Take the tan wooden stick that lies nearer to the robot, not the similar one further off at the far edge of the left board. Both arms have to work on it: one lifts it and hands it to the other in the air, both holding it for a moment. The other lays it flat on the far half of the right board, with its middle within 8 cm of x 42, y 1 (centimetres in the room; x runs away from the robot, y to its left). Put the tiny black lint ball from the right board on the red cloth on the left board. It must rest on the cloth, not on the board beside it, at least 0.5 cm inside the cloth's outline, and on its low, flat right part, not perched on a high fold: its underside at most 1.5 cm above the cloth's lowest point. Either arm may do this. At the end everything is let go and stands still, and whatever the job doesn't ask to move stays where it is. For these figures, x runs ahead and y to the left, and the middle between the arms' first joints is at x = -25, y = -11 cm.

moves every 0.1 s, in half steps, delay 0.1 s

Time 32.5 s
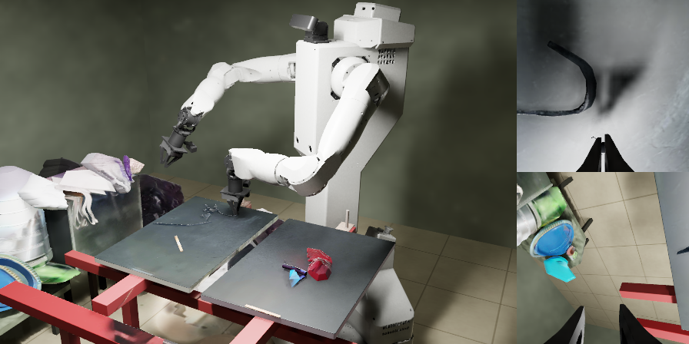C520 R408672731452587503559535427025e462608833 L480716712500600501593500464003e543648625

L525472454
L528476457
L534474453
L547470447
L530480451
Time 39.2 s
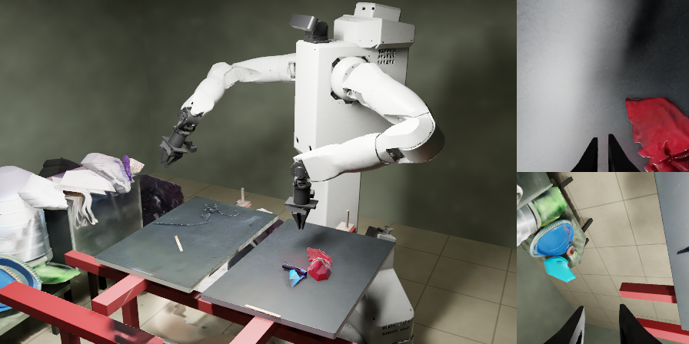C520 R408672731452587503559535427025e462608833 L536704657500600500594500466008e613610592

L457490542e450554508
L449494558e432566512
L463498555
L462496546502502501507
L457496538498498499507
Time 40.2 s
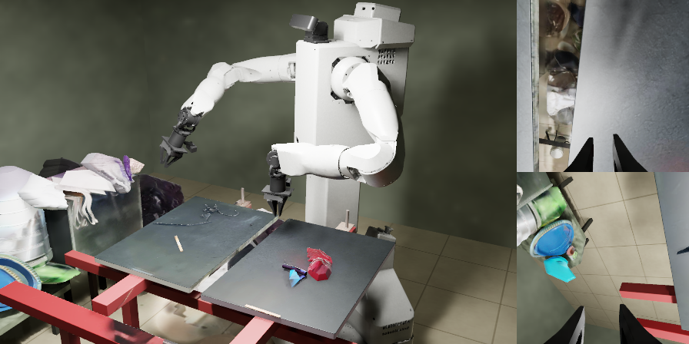C520 R408672731452587503559535427025e462608833 L517702677501600500594499467014e588630597

L455498543
L460502541501502503507
L454508539498500499507
L445512546
L457502544
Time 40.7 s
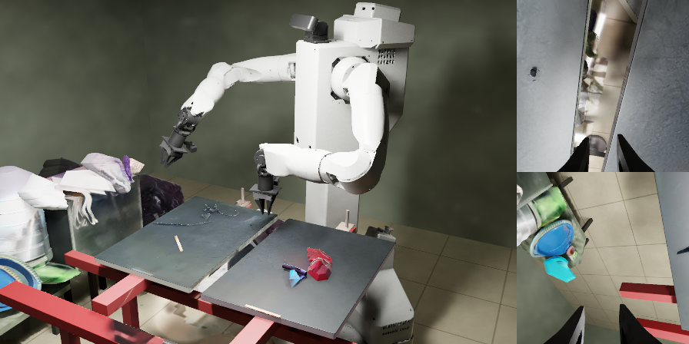C520 R408672731452587503559535427025e462608833 L508704685502600499594498467019e575637602

L467506533
L473514522
L469516521
L472510524
L478506520e469498510
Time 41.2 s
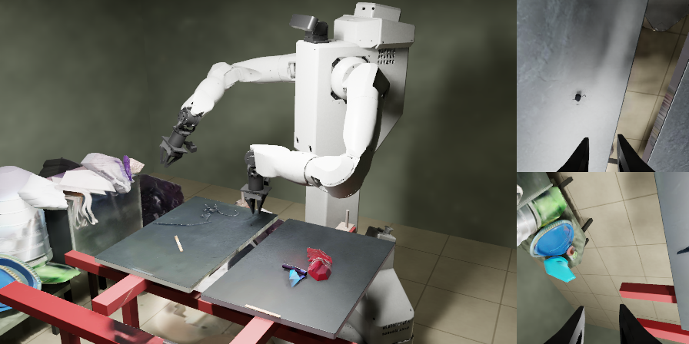C520 R408672731452587503559535427025e462608833 L499707695501600500594499466020e565642609

L487502508e478490503
L486500503
L485502501
L488510504
L492512505
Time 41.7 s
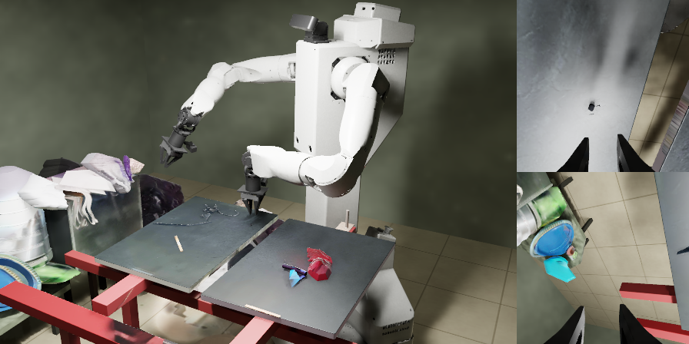C520 R408672731452587503559535427025e462608833 L496709697501600499594499466020e561643611

L494512506
L496510505
L497506503
hold
hold
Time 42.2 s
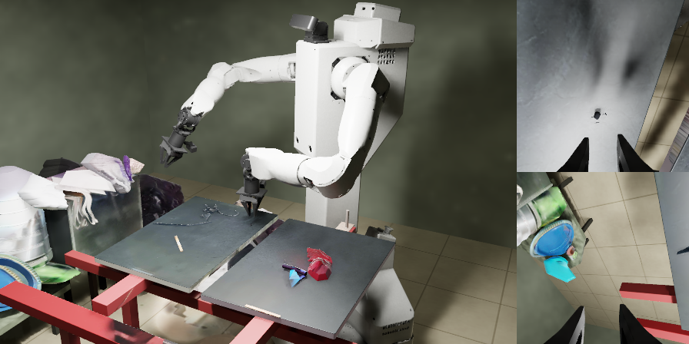C520 R408672731452587503559535427025e462608833 L495711698501600500594499466020e560644612

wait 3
L496508501502512501500
L491516501502524501500
L494522500500530500500
L496524501498530499500
L494520500499524502500
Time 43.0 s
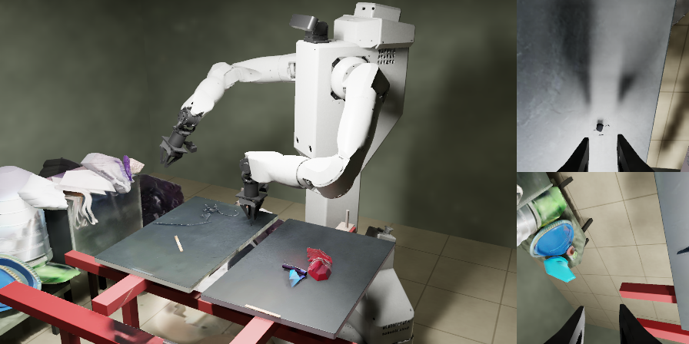C520 R408672731452587503559535427025e462608833 L495715698501600500587499451020e559644613

L492520499499516502500
L497512497500508500500
L499512497
L498510499
L500510500
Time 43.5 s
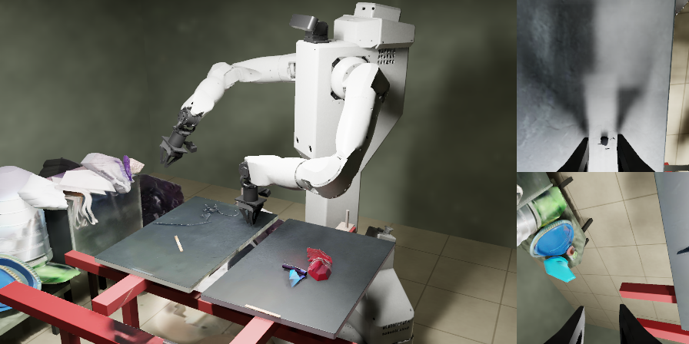C520 R408672731452587503559535427025e462608833 L494719698500600500582500442020e558644613

L500510500
L504514501
L502514501e510516508
L504512501e510516508
L506512502501500498495
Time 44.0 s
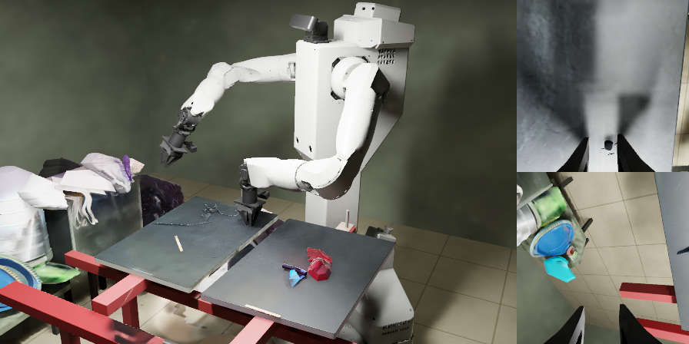C520 R408672731452587503559535427025e462608833 L493721698500600500581500442020e559645614

L506510500500502500495
L506510500500502500495
L506510500501500498495
L506510500501500498495
L506510500499500497495
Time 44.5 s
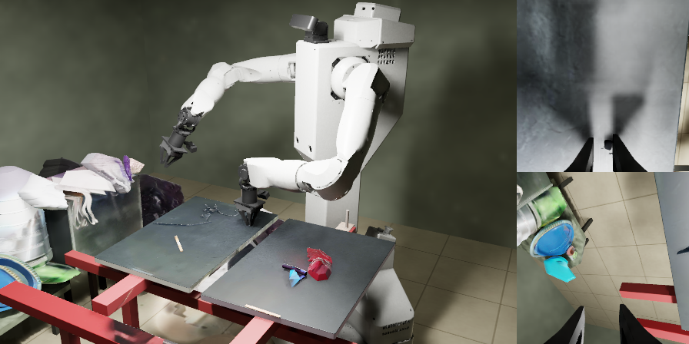C520 R408672731452587503559535427025e462608833 L493721698500600500581500442012e559646614

L506510500499500497495
L508508501501500498495
L509506499501500498495
L509506499
L509506499
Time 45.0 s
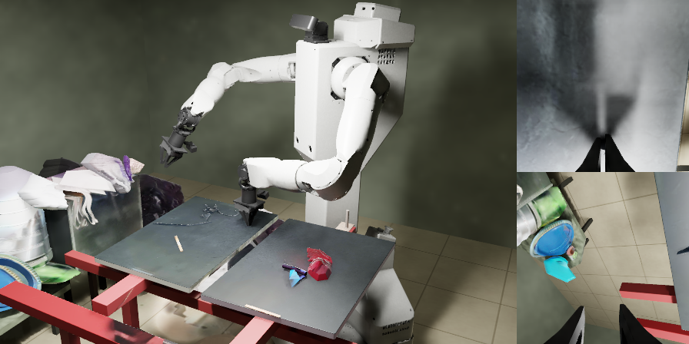C520 R408672731452587503559535427025e462608833 L492721698499600500581501442003e559646614

L511506500
L509506499
L509506499499500497507
L508506501
L509506499
L509506499
L509506499
L509506499
L509506499
L508506501
L506504500
L506504500
L507504498
L507504498
L506504500
L506504500
L506504500
L506504500
L506504502
L506504500
L506494500
L506482500
L504474499
L496466499
L487472495
L483480494
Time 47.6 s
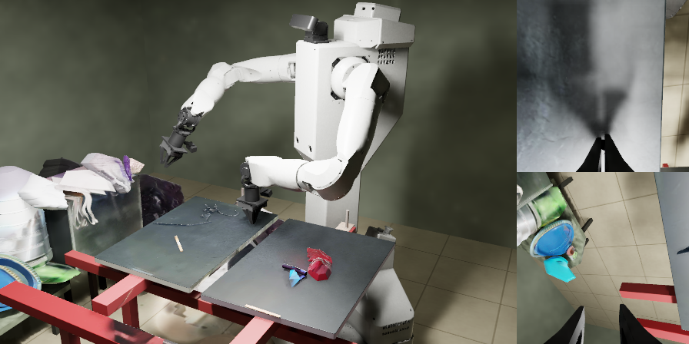C520 R408672731452587503559535427025e462608833 L496719699502600500581498441003e559646614

L485486495
L487486495
L487486495
L487488495
L489490496
L492494497
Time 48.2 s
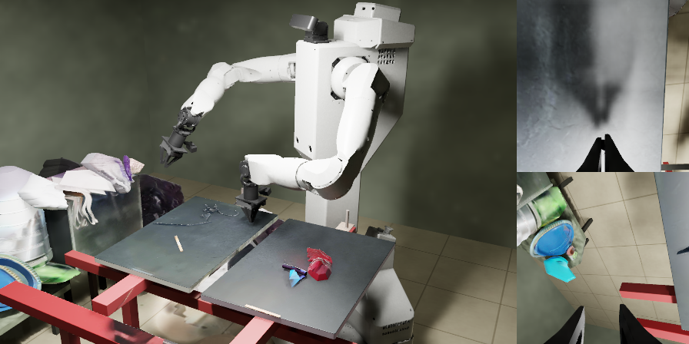C520 R408672731452587503559535427025e462608833 L494718699501600500581499441003e559646614

L496496499
L496496499
L496496499
hold
hold
hold
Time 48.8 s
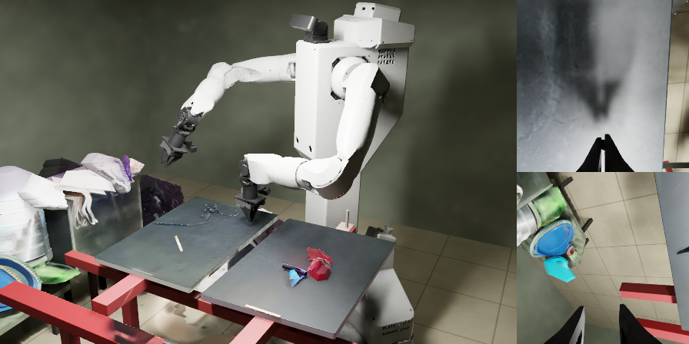C520 R408672731452587503559535427025e462608833 L494717698500600500581500442003e559645613

hold
L520490480
L540480461
L533484461
L535492457
L542490455
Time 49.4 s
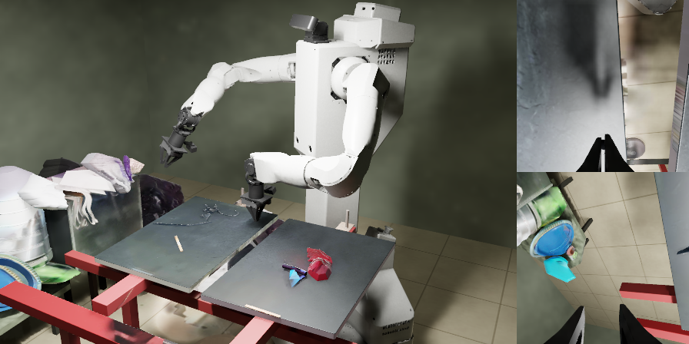C520 R408672731452587503559535427025e462608833 L500714692501600499582499442003e566641608

L545488459
L549494447
L552496449
L550496454
L552498451
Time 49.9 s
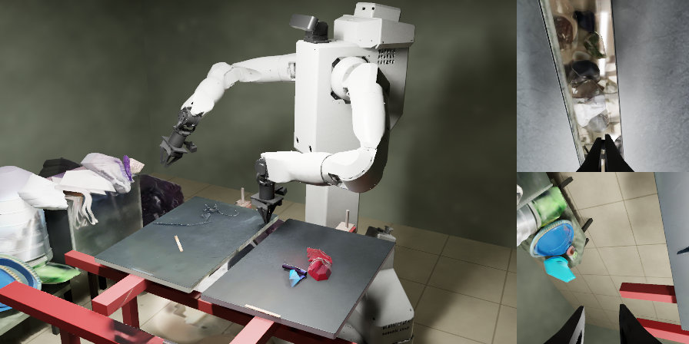C520 R408672731452587503559535427025e462608833 L510711681500600500581500442003e579634600

L552498449
L551498453
L552502449
L554502449
L551502453
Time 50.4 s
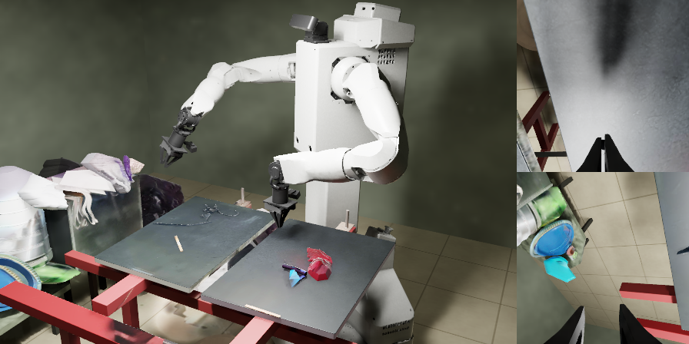C520 R408672731452587503559535427025e462608833 L522710670500600500581500442003e594625595

L552504449
L552506449
L551506453
L552508449
L552508449
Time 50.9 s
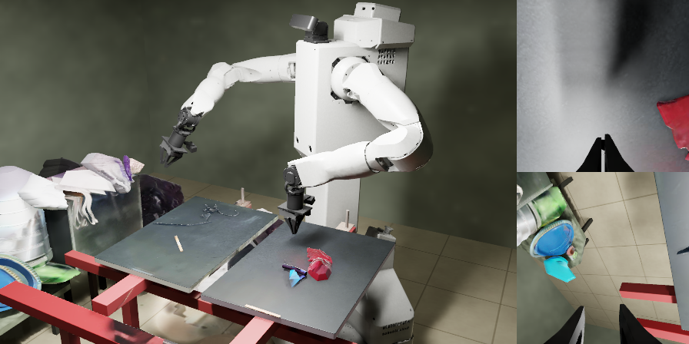C520 R408672731452587503559535427025e462608833 L533710657500600500581500442003e609614592

L550508454
L548514456
L539516463
L535516468
L528514474
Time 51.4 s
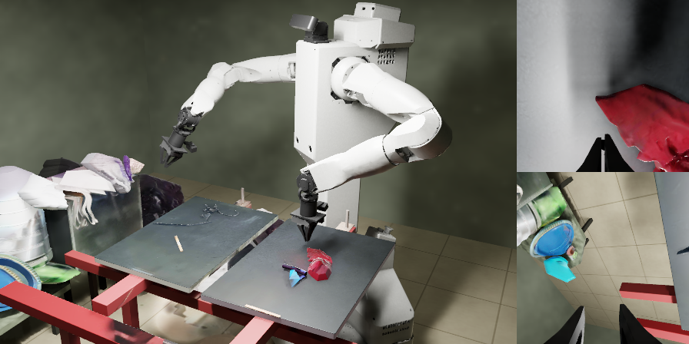C520 R408672731452587503559535427025e462608833 L543712648500600500581500442003e620606592

L523514478
L516514485
L515514488
L514514490
L512516491
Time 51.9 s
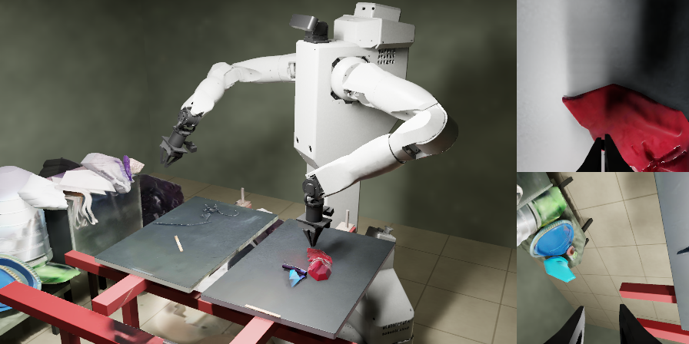C520 R408672731452587503559535427025e462608833 L547715644500600500582500442003e624603592

L508518495
L506518496
L504514499
L504510501
L501506503
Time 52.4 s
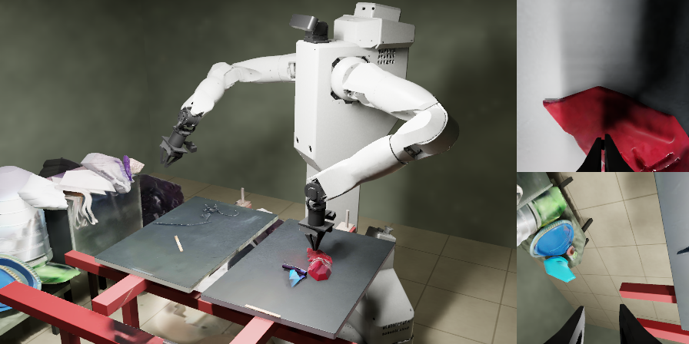C520 R408672731452587503559535427025e462608833 L549717641500600499582499442003e625602593

L501504503
L501504503
L501504503
L501504503
L501504503
L501504503
L501504503
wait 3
L499500502500500500519
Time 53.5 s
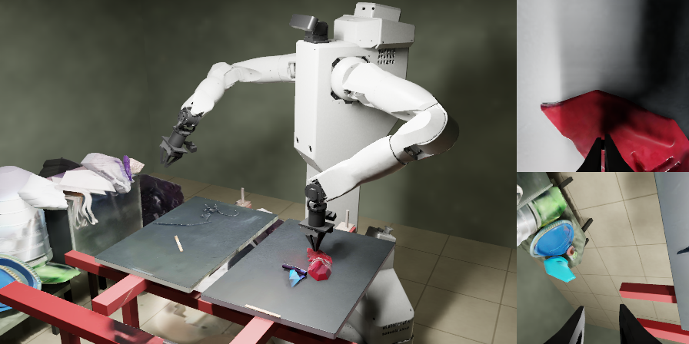C520 R408672731452587503559535427025e462608833 L549718642500600499581499442003e624603593

L499500502500500500519
L500500500500500500512
hold
hold
hold
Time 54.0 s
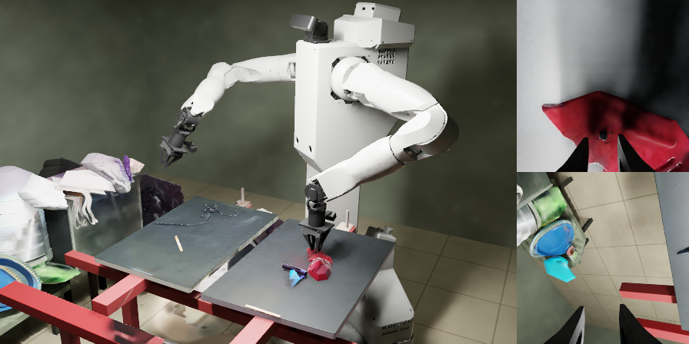C520 R408672731452587503559535427025e462608833 L549718642500600499581499442020e625602593

hold
L500470500
L500442500
L499418497499500502511
L495410490499500502511
L501428492500500500511
L500444494497498501506
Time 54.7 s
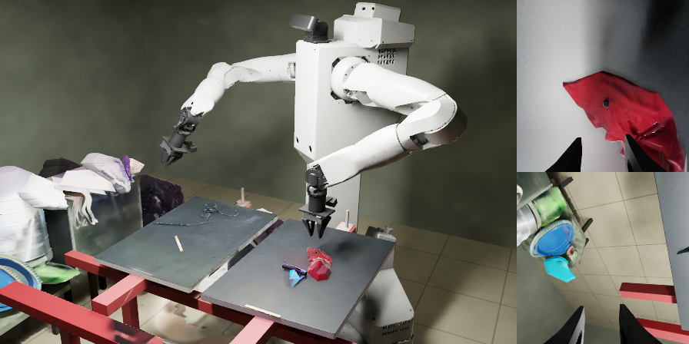C520 R408672731452587503559535427025e462608833 L549704643500600500581500441031e629596593

L501470496
L501488498
L499496497
L499496497
L499496496
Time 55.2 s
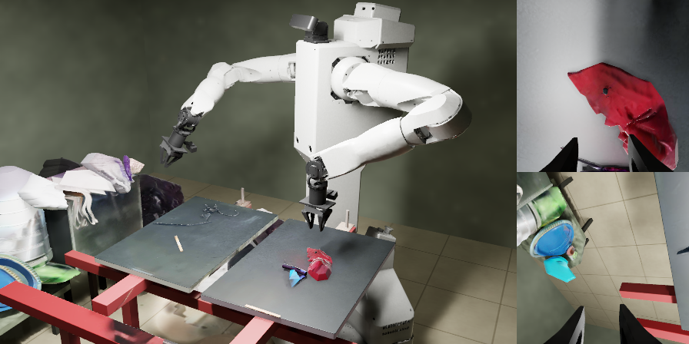C520 R408672731452587503559535427025e462608833 L549699643500600500581500441035e632593594

L499496497
L501498498
L499496496
L499496496
L499498497
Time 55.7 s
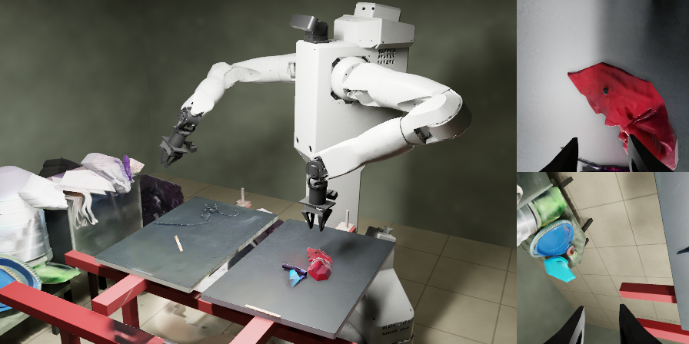C520 R408672731452587503559535427025e462608833 L549699643500600500581500441035e632593594

L499498497
L499496497
L499496496
L499498497
L499496497
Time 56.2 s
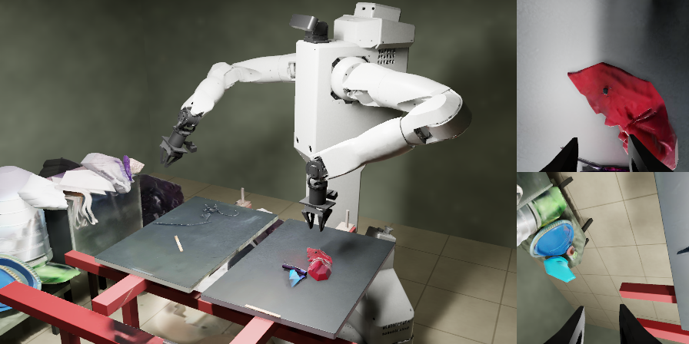C520 R408672731452587503559535427025e462608833 L549699643500600500581500441035e632593594

L501496496
L499496497
L499498496
L499498496
L499496497
L499496497
L499498497
L499498496
done
